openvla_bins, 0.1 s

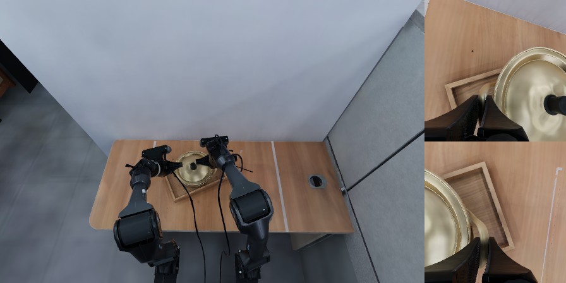R 18 100 960, 2 35 94, 100 -10 2, 10. L -181 114 958, 24 9 97, 95 -23 -22, 10. Camera 955, -1 -56 -83

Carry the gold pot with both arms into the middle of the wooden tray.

128 129 127 128 128 128 63 128 128 128 128 128 128 64
